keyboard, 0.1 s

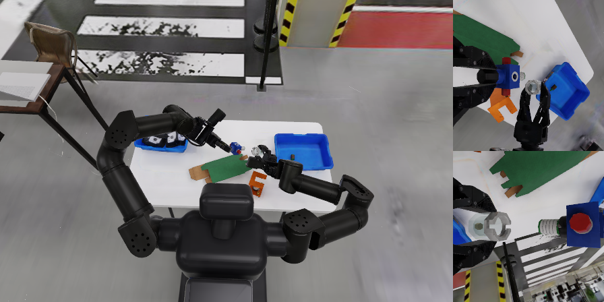R 163 1132 654, -24 57 79, 29 -73 62, 44. L -1 1033 614, 56 83 9, 57 -30 -77, 25. Camera 1323, -1 86 50, 100 1 0

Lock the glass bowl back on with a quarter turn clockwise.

R> a8 r1 w4 i1 q1 j1 x44 L> x25
